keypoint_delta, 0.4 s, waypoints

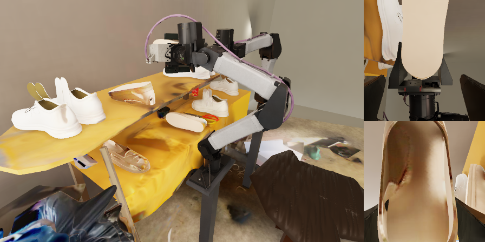R 8 158 958, -91 3 41, -1 100 -9, 69. L -4 140 841, -35 9 93, 2 -99 10, 87. Camera 615, 0 47 88, 100 0 0

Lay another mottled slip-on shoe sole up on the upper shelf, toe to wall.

R500499500499541494500460501 L524514541498489497495498502
